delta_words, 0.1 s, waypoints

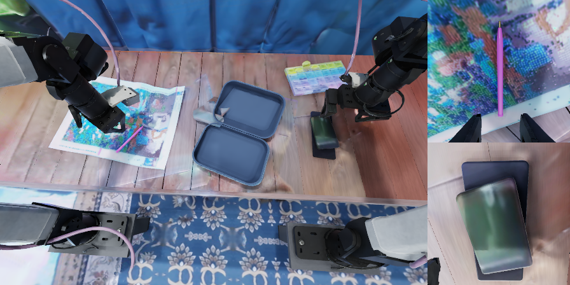R 349 440 250, 0 100 -1, 99 0 -16, 90. L -285 438 225, 0 100 -1, 79 0 -61, 26. Camera 529, -2 93 37, 100 2 0

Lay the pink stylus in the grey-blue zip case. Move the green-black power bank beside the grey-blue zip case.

R left 3 down 28 away 3 tipaway 0 L left 1 down 28 near 1 tipaway 0 close 1
